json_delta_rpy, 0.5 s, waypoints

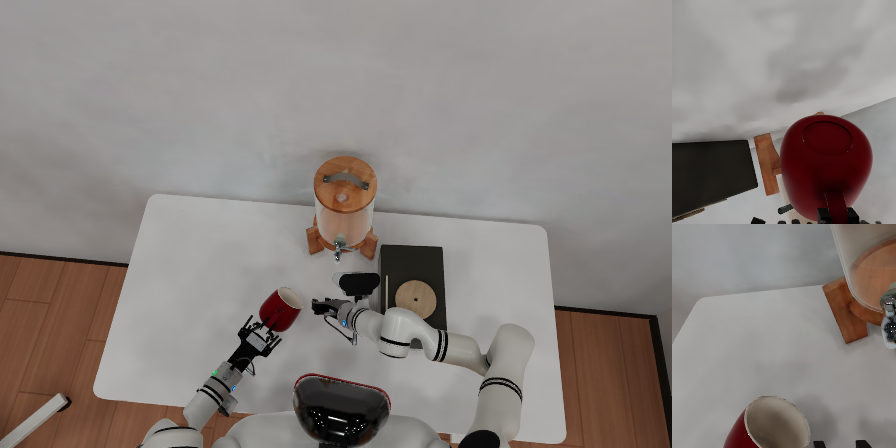R 364 33 165, 44 46 -77, 22 -89 -40, 28. L 312 163 145, 83 -52 -23, 56 79 25, 15. Camera -12 -7 1361, 44 1 -90, 1 -100 0

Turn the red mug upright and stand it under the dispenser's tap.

{"right": {"position": {"x": 3.8, "y": 22.2, "z": -0.7}, "rotation": {"roll": 0.9, "pitch": 1.4, "yaw": -1.4}}, "left": {"position": {"x": 0.1, "y": 0.0, "z": 0.1}, "rotation": {"roll": 0.1, "pitch": 0.0, "yaw": 0.0}, "grip": 0.00}}
